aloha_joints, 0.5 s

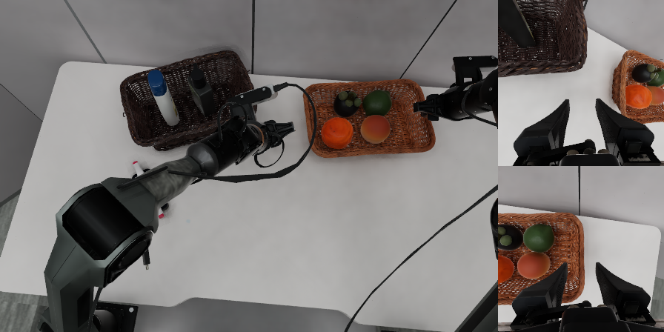R joints -9 127 -103 6 50 -19, 518 -364 113, 34 5 -94, 15 -99 0, 49. L joints -37 121 -84 14 31 -69, 421 26 99, 44 -16 -88, 27 -91 31, 45. Camera 69 21 855, 35 3 -94, 9 -100 0
[-0.646, 2.118, -1.467, 0.247, 0.546, -1.198, 0.46, -0.166, 2.213, -1.805, 0.103, 0.880, -0.335, 0.49]

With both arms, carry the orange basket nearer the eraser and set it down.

[-0.727, 2.367, -1.899, 0.244, 0.577, -1.171, 0.46, -0.166, 2.213, -1.805, 0.103, 0.880, -0.335, 0.48]
